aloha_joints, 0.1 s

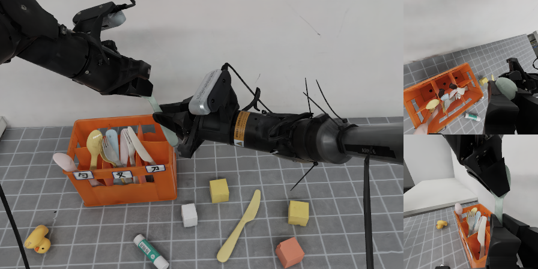R joints 31 127 -80 -52 -50 37, 428 110 214, 35 93 -12, 93 -35 -4, 14. L joints -8 106 -88 -34 53 23, 441 137 260, 35 -52 -78, -41 -83 37, 9. Camera 26 31 621, 66 2 -75, 0 -100 -3
[-0.137, 1.849, -1.538, -0.591, 0.932, 0.397, 0.09, 0.543, 2.217, -1.405, -0.909, -0.867, 0.638, 0.14]

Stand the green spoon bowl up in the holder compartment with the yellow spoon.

[-0.141, 1.843, -1.522, -0.591, 0.908, 0.398, 0.00, 0.545, 2.219, -1.407, -0.906, -0.872, 0.637, 0.00]
